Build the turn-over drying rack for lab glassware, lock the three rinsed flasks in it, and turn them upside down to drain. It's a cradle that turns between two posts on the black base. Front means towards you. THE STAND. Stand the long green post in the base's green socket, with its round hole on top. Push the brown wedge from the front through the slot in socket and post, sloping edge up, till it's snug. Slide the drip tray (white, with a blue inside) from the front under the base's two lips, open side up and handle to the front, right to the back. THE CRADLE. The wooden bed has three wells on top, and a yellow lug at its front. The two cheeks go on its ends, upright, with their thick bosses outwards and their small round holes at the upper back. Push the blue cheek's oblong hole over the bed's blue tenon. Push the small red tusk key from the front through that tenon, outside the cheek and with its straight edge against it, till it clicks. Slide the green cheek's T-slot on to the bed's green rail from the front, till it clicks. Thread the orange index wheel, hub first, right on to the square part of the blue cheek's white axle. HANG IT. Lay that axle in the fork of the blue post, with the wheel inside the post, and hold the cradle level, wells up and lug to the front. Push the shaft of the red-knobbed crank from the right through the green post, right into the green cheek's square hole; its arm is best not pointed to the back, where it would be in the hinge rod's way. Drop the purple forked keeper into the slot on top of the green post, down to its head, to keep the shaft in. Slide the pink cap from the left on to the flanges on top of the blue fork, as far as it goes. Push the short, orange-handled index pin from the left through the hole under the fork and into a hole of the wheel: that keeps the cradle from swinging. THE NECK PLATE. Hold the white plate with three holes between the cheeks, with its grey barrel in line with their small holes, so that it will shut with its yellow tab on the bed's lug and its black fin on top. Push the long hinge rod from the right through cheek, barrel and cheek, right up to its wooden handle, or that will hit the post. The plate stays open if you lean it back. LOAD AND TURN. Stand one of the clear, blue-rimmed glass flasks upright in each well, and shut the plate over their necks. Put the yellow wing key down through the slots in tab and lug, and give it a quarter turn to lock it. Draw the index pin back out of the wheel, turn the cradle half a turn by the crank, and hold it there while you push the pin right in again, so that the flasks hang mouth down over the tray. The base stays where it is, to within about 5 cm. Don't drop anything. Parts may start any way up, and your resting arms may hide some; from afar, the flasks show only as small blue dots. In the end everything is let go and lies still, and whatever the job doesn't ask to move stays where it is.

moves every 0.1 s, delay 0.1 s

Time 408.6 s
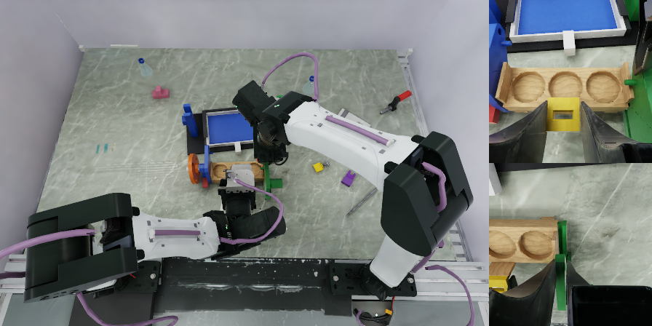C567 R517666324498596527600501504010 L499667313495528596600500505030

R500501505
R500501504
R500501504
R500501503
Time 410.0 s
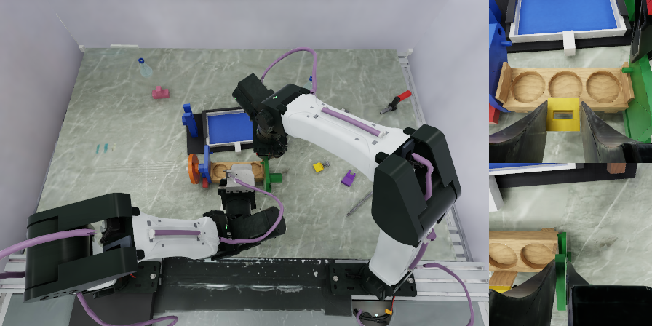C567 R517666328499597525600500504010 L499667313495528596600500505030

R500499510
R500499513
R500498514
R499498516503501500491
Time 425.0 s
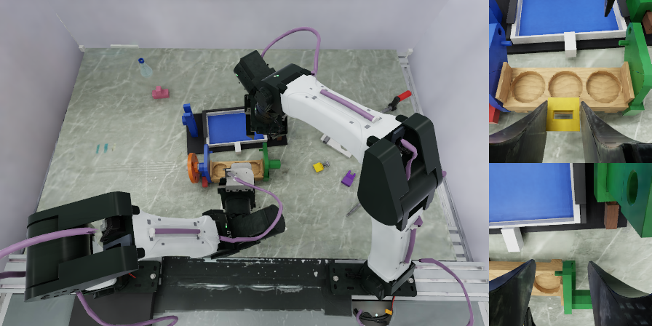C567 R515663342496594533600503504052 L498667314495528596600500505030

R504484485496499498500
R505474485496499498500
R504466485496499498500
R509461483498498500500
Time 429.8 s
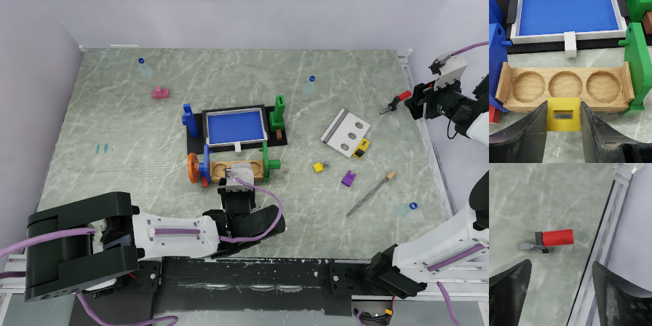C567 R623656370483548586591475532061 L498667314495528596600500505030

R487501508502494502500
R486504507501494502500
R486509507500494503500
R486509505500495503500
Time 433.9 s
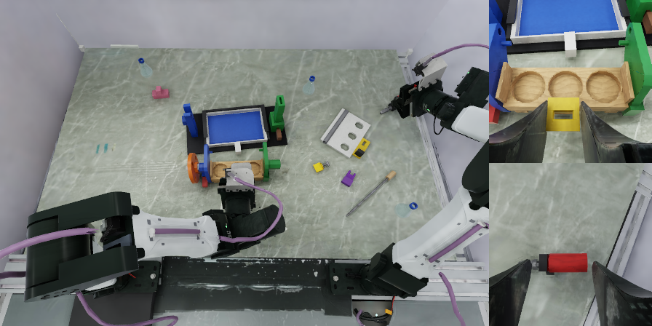C567 R619665377475549583589477540061 L498667314495528596600500505030

R501503507
R502502508
R501504507
R501503505
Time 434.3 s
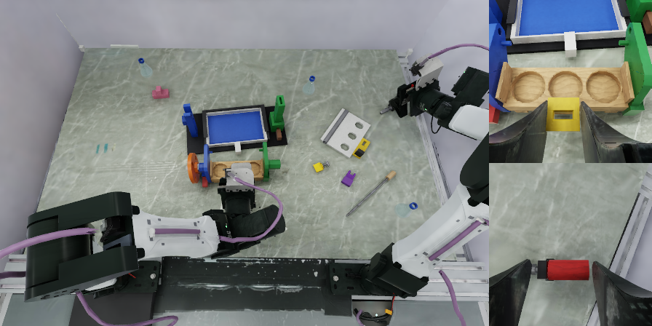C567 R619667379474549583588477541061 L498667314495528596600500505030

R502501504
R503498503
R504497503
R503497503
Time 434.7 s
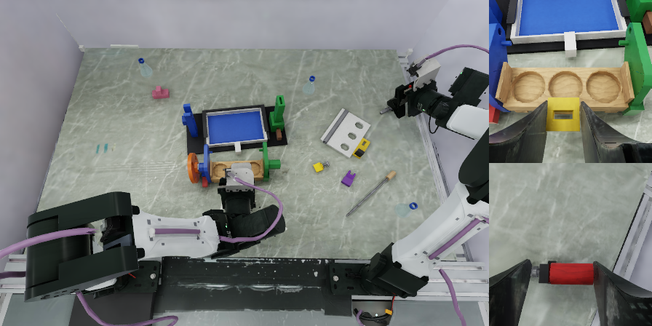C567 R618668379474550583588477542061 L498667314495528596600500505030

R503497503
R503497502
R503497502
R503497502
R503497502
R503497502
R503497502
R503498502
R503499501
R502500501
R502501500
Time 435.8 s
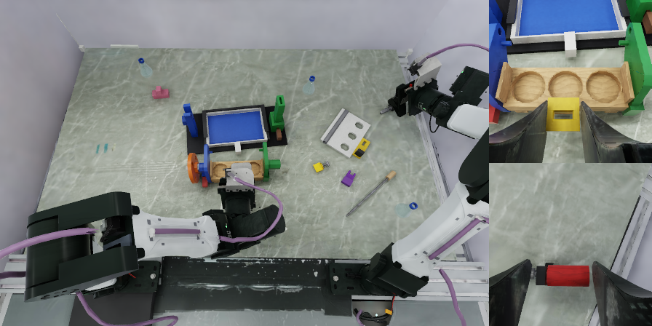C567 R619667380474549583588476542061 L498667314495528596600500505030

R502501500
R502501500
R502501500
R502501500
R502501499
R502501499
R501502499
R501502499
R501502499
R501502499
R501502499
R501501499
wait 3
R500501499500500500460
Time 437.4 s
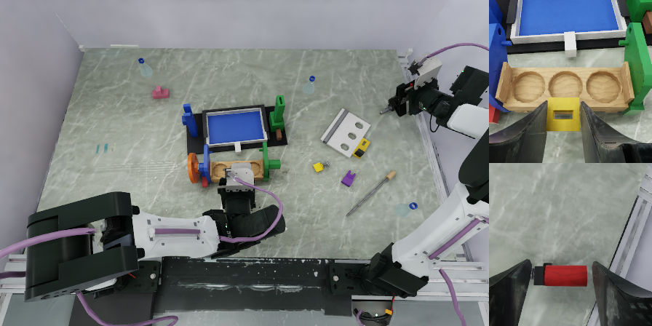C567 R619667380474549583588476541061 L498667314495528596600500505030

R500501499500499500460
R500501499500499500460
R500501499500499501460
R500501499500499501460
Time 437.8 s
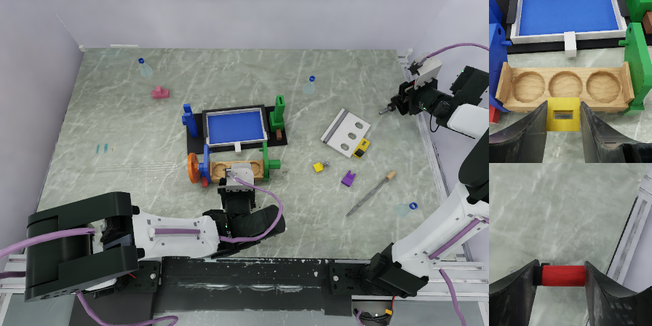C567 R619667380475549583588475541044 L498667314495528596600500505030

R499501499500499501460
R498501499
R498501499
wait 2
R498501499
R498501500
R498501500
R498501500
R498501500
R498501500
R498501500
hold
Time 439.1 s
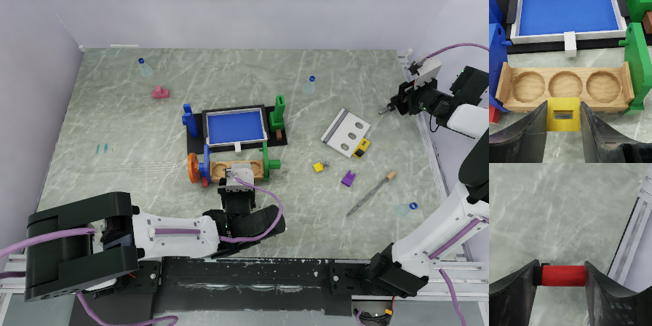C567 R619667380474549583588476542044 L498667314495528596600500505030

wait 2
R500486499500501499490 L504483501501500498490
R501472500501501498490 L508466502501500497490
R501462499 L507455502501500497490
R503452499 L506447502502499496490
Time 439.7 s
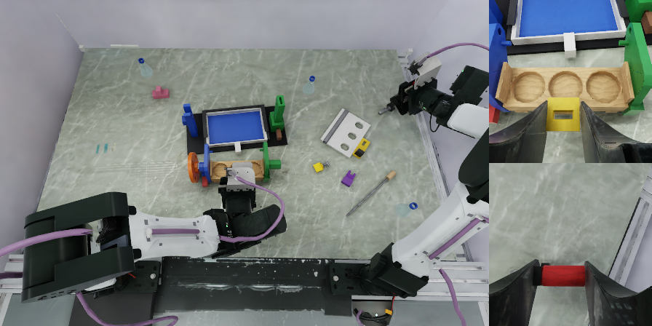C567 R618667380473549583588477542044 L499664314495528596600500505030

R488451494499504499490 L500440505502499497490
R472454489496507501490 L495438508
R451458488495511502490 L493432521501498502490
R436464487494514505490 L493426532501497502490
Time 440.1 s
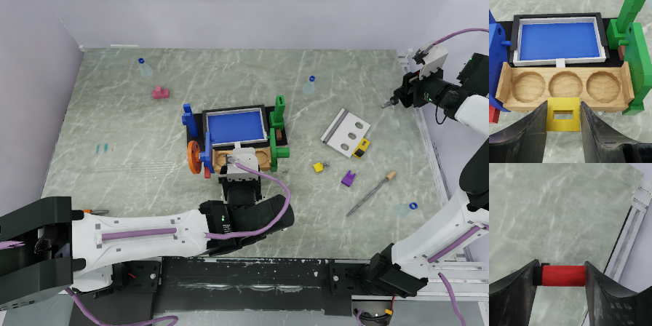C567 R615657380474550583588477542044 L502647314497527596600495504030

R431475482494518507490 L496432550501496502490
R434481479495521508490 L498441561501495503490
R441485474496524509490 L501456565500497503490
R444484474499525510490 L504469568500498504490
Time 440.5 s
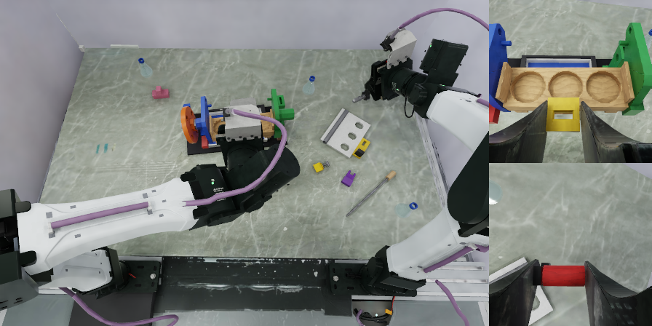C567 R589650378476554581591484538044 L502626328492525597599493510030

R450482475502525510490 L505491560499500505490
R455480477504525509490 L505503555499500503490
R464481481506523508490 L502519536499501502490
R471482484507521507490 L499529522499502501490
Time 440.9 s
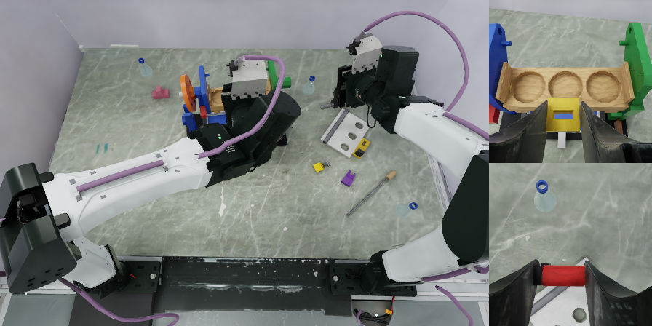C567 R567649370482555581596492526044 L501624345486527595599500514030

R479482492507517506490 L498525513
R484481498507515505490 L497522509501502498490
R488483502506511504490 L499512510502501496490
R488485503505509503490 L500503511503500495490
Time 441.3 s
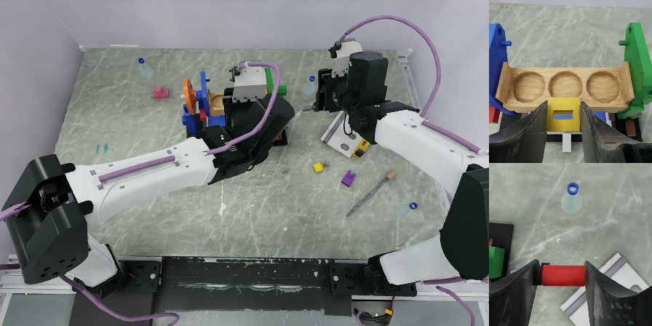C567 R556648367487554583598496518044 L500633347487529595599505512030

R494485504505507503490 L501500510503500495490
R499485505505507502490 L501500509503500496490
R505486506505507501490 L500501509502500497490
R506486506505506501490 L500501509502500497490
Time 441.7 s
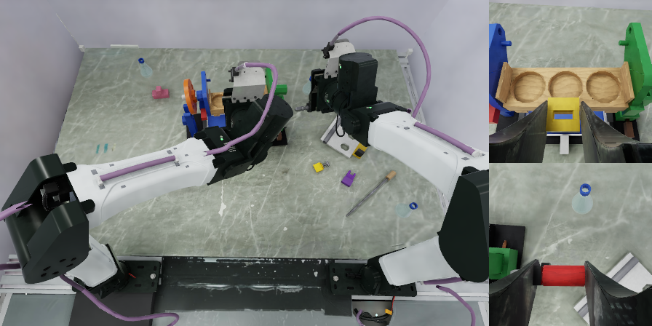C567 R552648366487554583599498517044 L501633348488529595599503512030

R507486506505506501490 L499502508502500497490
R506486506505506501490 L499502508502500497490
R505486506505506501490 L499502508502500497490
R505486506505506501490 L499501508502500497490
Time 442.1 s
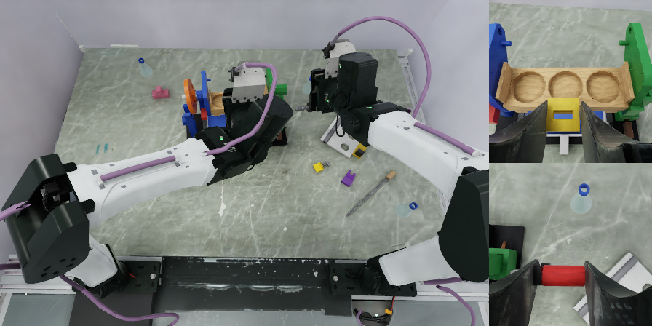C567 R552648366487554583599498517044 L501633348488528595599503512030

R506486506505506501490 L499501508502500497490
R506486506505506501490 L499500508
R506486506505506501490 L501500506
R506486506505506501490 L501500506
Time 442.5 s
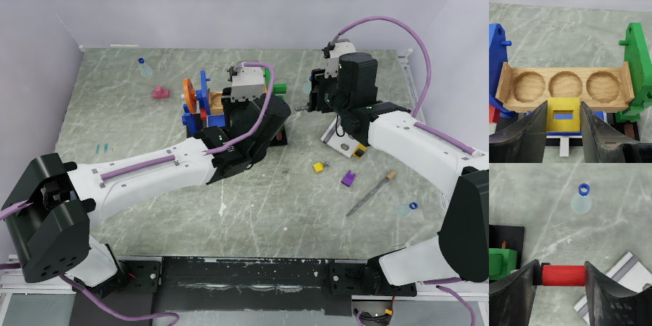C567 R552648366487554583599498516044 L500633348488528595599502512030

R506486506505506501490 L501500505
R505486506505505501490 L501500506
R503487505504503501490 L501500506
R502489504503502500490 L501501505
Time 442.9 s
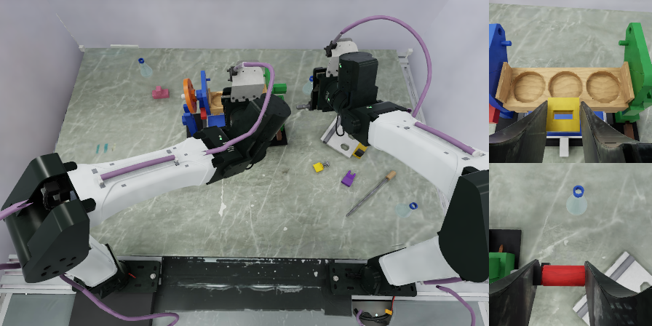C567 R553647367490553584599498513044 L500633348488528595599502512030

R501491502 L501500505
R501493501 L501500505
R501495500 L501500505
R500495500 L501500506
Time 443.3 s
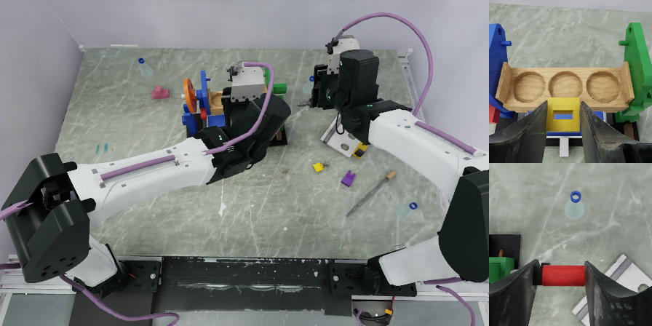C567 R554646368491552585599498511044 L500633348488528595599502512030

R500495500 L501500505
R500495500 L501501505
R500496500 L500501504
R500496499 L500501504
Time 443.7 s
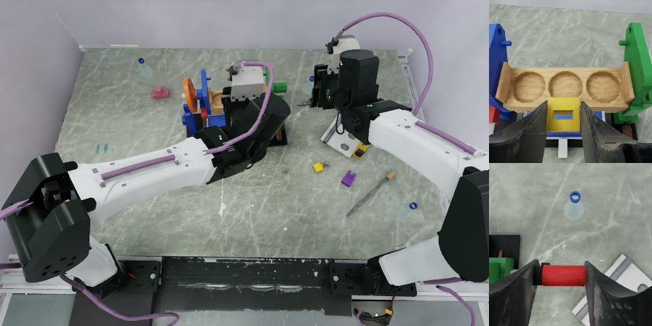C567 R554646368492552585599498511044 L500633349488528595599501512030

R500496500 L500501504
R500495500 L500501504
R500496499 L500505504
R500496499 L500509504
R500496499 L500514505
R500496499 L500516505
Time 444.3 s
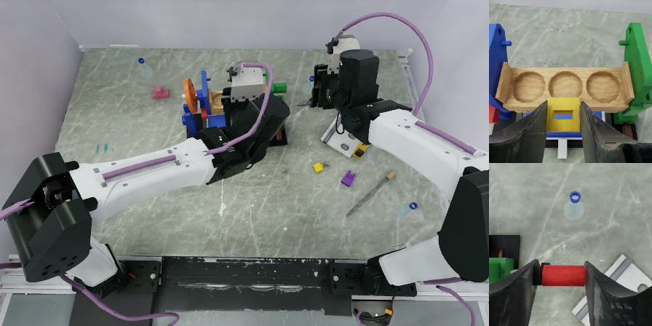C567 R554645368492552585599498511045 L500634349488528595599501512030

R500496499 L500511505
R500496499 L499508505
R500496499 L499505504502499497490
R500496499 L498506504502499497490
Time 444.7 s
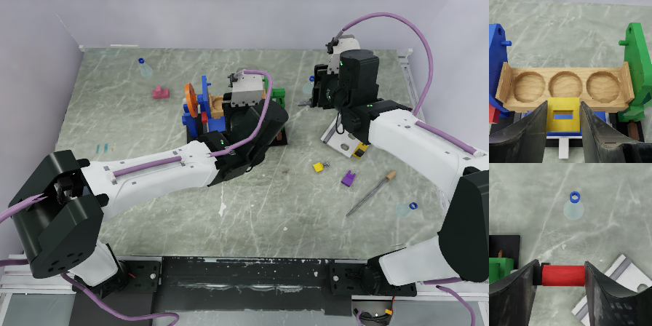C567 R554645368492551585599498511045 L500638349488528595599502512030

R500496500 L498505504502499498490
R500496500 L497506504
R500497499 L497507504
R500498500 L496506504
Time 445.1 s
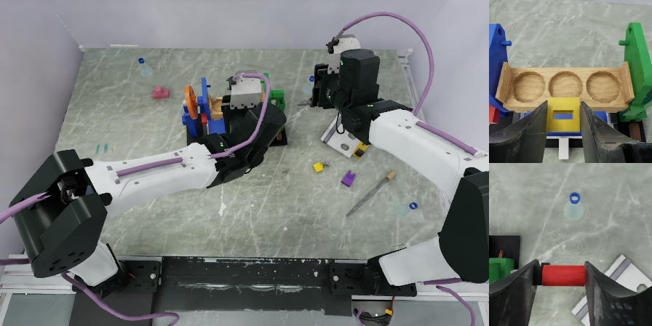C567 R554645368492551586599498511045 L499640349488528595599501512030

R500498500 L497504504
L498502504
L500499504
L500500504
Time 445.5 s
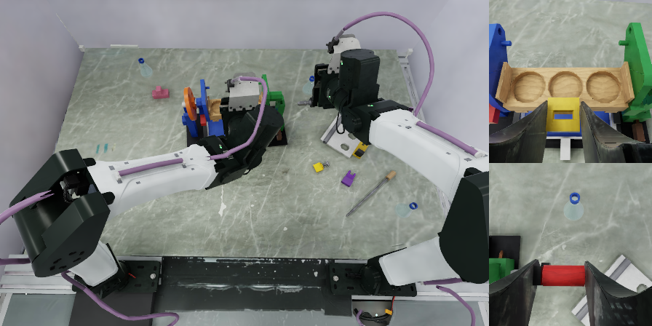C567 R554645368492551586599498511045 L499641349488528595599501512030

L500500504
L500500504
L499500504
L499500504
L499500503
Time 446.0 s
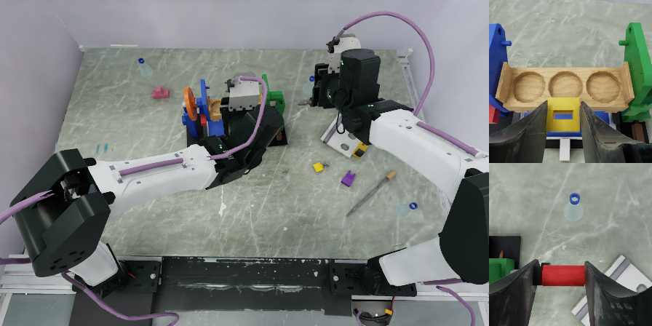C567 R554645368492551586599498511045 L499641349488528595599501512030

L499500503
L499500503
L499500503
L499500503
L499500503
L500500503
hold
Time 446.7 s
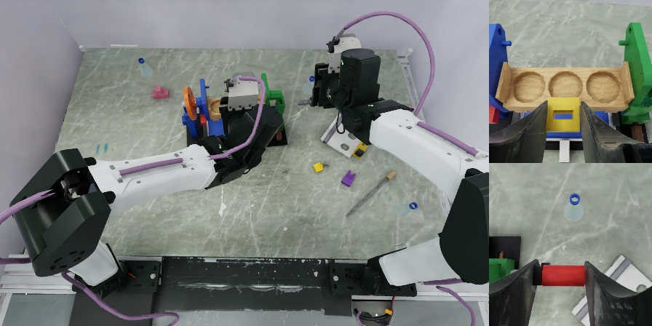C567 R554644368492551586599498511045 L499641350488527595599500513030

hold
hold
hold
hold
hold
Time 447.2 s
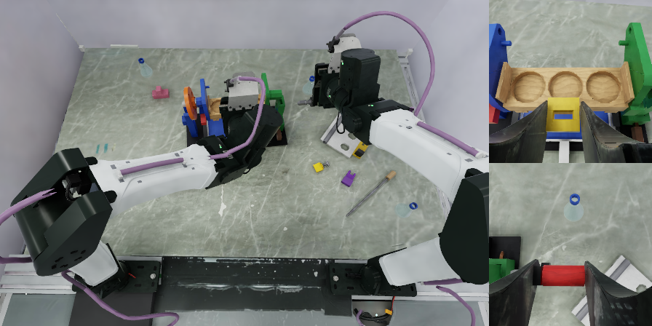C567 R554644368492551586599498511045 L499641350488527595599500513030

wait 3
L499502500
L497504499
L496505499
L495508499
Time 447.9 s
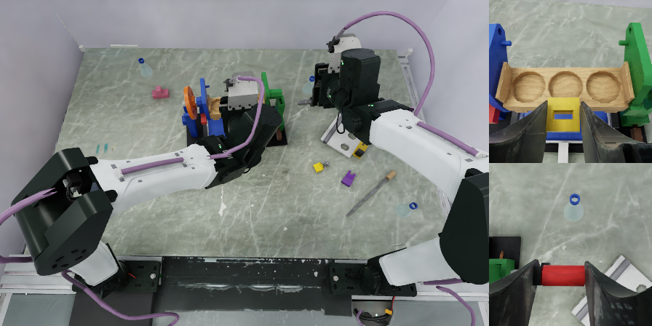C567 R554644368492551586599498511045 L498642350488527596599499513030

L495508499499500500490
L496506499
L497505499
L497504499
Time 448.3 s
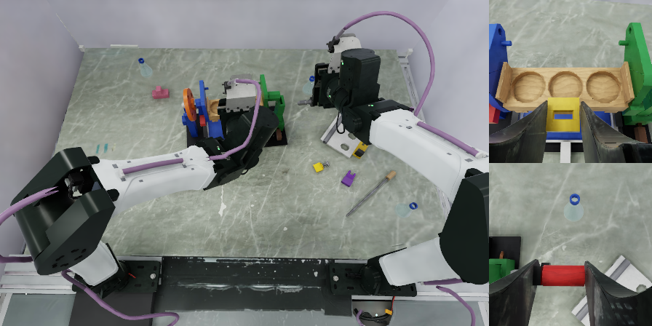C567 R554644368492551586599498511045 L498643350488527596599499513030

L497503499
L497502499
L497502499
L497502499
L497502499
L497502499
L497502499
L497502499
L497501499
L498501499
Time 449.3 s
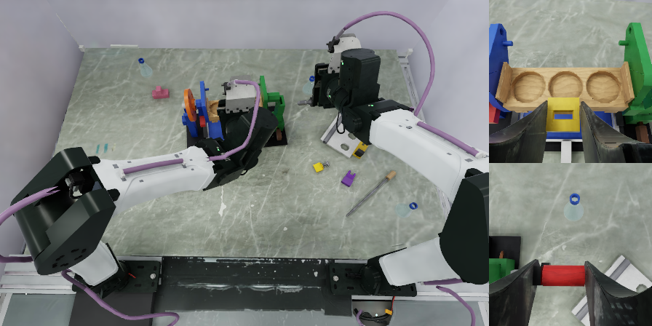C567 R554644368492551586599498511045 L497644350488527595599500512030

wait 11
L499498500
hold
L498499500
L497499499
L497498499
L496498499
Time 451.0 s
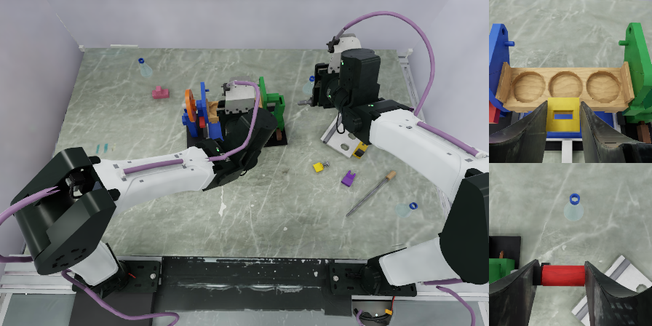C567 R554644368492551586599498511045 L497645350488528595599500512030

L497496500
L498495500
L498495500
L498495500
L498495500
L498495500
L498495500
L498495500
L498495500
L498495500
L498496500
L498496500
L498496500
L498496500
L498496500
L498496500
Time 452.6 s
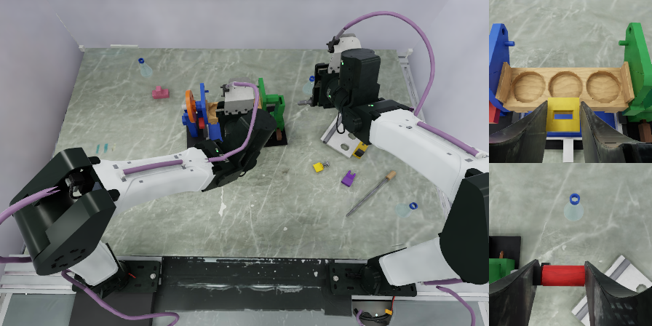C567 R554644368492551586599498511045 L497645349488528595599500512030

L498497500
L498497501
L498499501
hold
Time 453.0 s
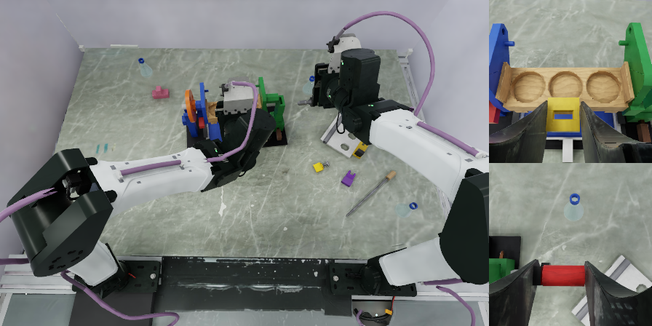C567 R554644368492551586599498511045 L497645349489528595599499512030

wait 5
L499501500
L499503501
L499506501
L498508501
L499509500
L499511500
L499511500
L499511500
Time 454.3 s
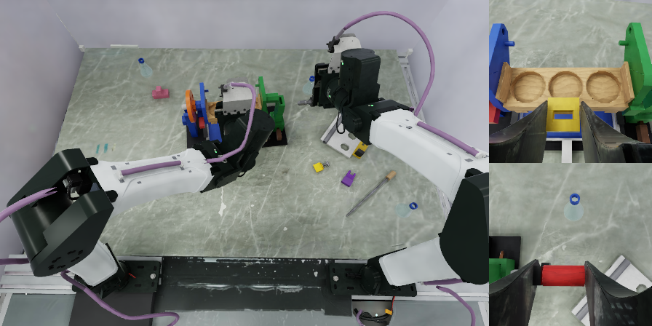C567 R554644368492551586599498511045 L497645349489527596599498512030

L499510500498499503490
L499511500498499503490
L499510500498500503490
L499510500498500503490
L499510500498499503490
L499510500498499503490
L499510500498500503490
L499510500498500503490
L499510500498500503490
L499510500498499503490
L499510500498499503490
L499510500498500503490
L499510500498500503490
L499510500498500503490
L499510500498500503490
L499510500498500503490
L499510500498499503490
L499509500
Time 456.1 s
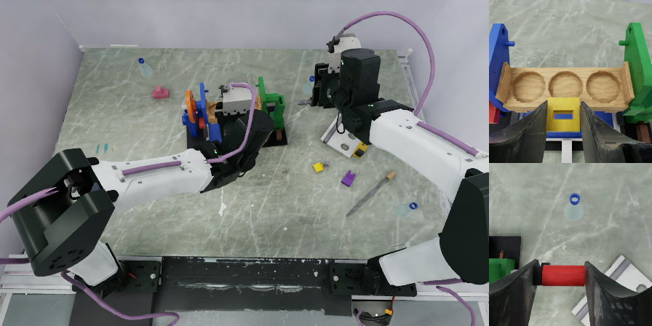C567 R554644368492551586599498511045 L497645349489527596599498512030

L499506500
L498502500
hold
hold
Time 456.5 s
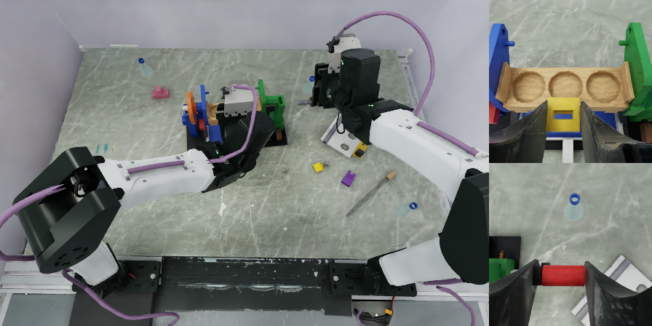C567 R554644368492551586599498511045 L497647350488528595599499512030

hold
L499505500
L499509500
L499509500
L499510500
L499509500
L499509499
